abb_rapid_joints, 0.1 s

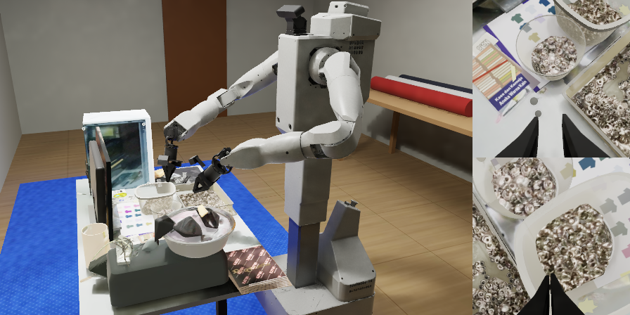R joints -49 -34 67 78 -25 -52 33, 667 -78 142, 22 34 -92, 86 -50 3, 2. L joints 49 56 -79 -102 67 30 -7, 595 148 180, 51 -44 -74, -66 -75 -2, 21. Torso joints -206. Base. Camera 984 1688 893, -32 -88 -34, -94 34 0
T_ROB_R: MoveAbsJ [-48.8,-34.1,66.8,78.1,-25.4,-51.5,33.2], vmax, fine, tool0;
T_ROB_R: g_MoveTo 1.7;
T_ROB_L: MoveAbsJ [49.3,56.4,-78.7,-102.2,67.1,29.9,-6.9], vmax, fine, tool0;
T_ROB_L: g_MoveTo 20.6;
Set_torso [-206.1];
Set_base [0.0,0.0,0.0];

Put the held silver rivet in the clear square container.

T_ROB_R: MoveAbsJ [-50.1,-32.0,67.1,73.9,-27.2,-51.7,31.7], vmax, fine, tool0;
T_ROB_R: g_MoveTo 0.0;
T_ROB_L: MoveAbsJ [47.2,59.2,-78.1,-104.6,67.7,26.4,-8.6], vmax, fine, tool0;
T_ROB_L: g_MoveTo 22.2;
